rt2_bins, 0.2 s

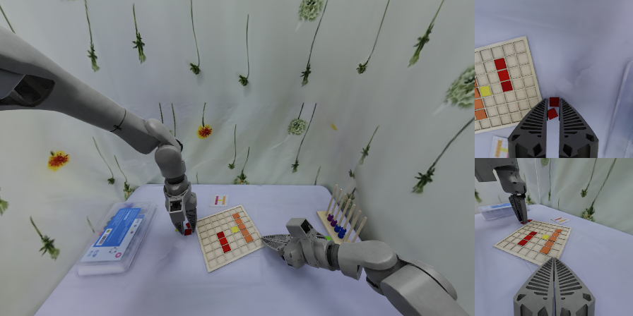R 273 -69 21, 57 60 -57, 73 -69 0, 0. L 321 219 22, 0 0 -100, -20 98 0, 30. Base. Camera -120 25 590, 87 0 -50, 0 -100 -1

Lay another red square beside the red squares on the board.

0 129 128 128 128 128 128 255 128 128 125 128 128 127 189 128 128 128
